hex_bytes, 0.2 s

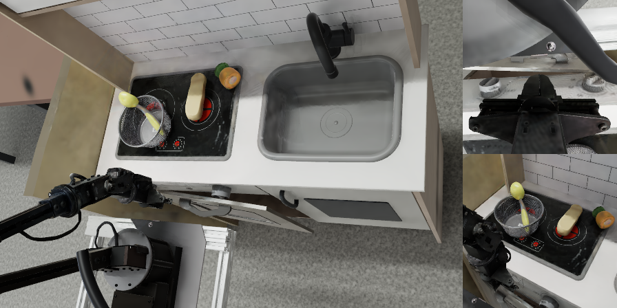R -501 685 196, 0 100 6, -98 -1 21, 0. Camera 700, -42 84 33, 89 45 0

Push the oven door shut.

7F680E97E83B82D7B8FFF
